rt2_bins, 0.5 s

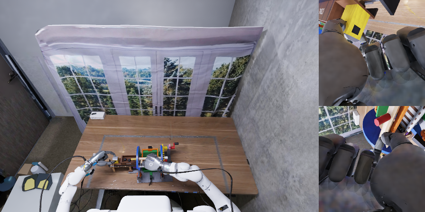R 389 33 251, 72 13 -69, -26 -86 -43, 0, tips -62 -159 218, -63 -163 221, -35 -148 128, -15 -150 123, 1 -156 117. L 447 294 167, 3 -77 -64, 100 4 0, 28, tips -57 152 220, -57 189 221, -27 155 120, -5 155 118, 13 161 109. Camera -129 -55 1312, 70 1 -71, 1 -100 -1

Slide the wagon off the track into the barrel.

0 128 128 128 128 128 128 255 128 128 128 128 128 128 128 128 128 128 128 128 128 128 128 129 116 128 128 128 128 197 128 128 128 128 128 128 128 128 128 128 128 128 128 128 128
